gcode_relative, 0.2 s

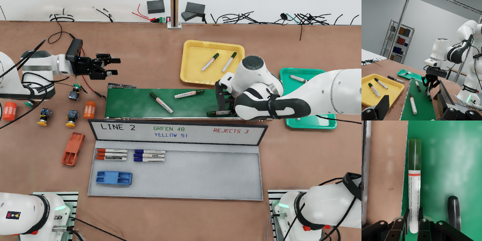R 419 -264 88, -9 0 -100, 99 9 -9, 17. L 547 228 257, -1 -100 0, -94 1 35, 76. Camera 7 3 1092, 34 -3 -94, -1 -100 3

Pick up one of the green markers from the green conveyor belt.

T1 G91 G1 X0.2 Y0.0 Z2.8 A0.0 B0.0 C0.0 S0.0
T2 G91 G1 X0.0 Y0.0 Z0.0 A0.0 B0.0 C0.0 S76.1
